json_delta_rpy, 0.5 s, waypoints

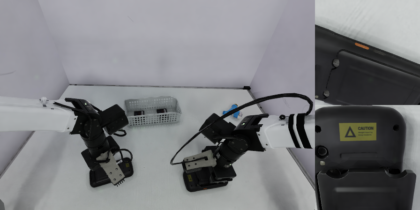R 196 -177 44, 7 18 -98, 98 16 9, 59. L 208 175 60, 4 -4 -100, -65 76 -6, 0. Camera -86 4 589, 76 0 -65, 2 -100 2

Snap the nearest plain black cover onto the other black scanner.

{"right": {"position": {"x": -0.6, "y": -2.2, "z": -3.9}, "rotation": {"roll": -0.7, "pitch": 0.6, "yaw": -0.2}, "grip": 0.51}, "left": {"position": {"x": -5.9, "y": 5.9, "z": -24.9}, "rotation": {"roll": 2.9, "pitch": 2.7, "yaw": 0.0}}}
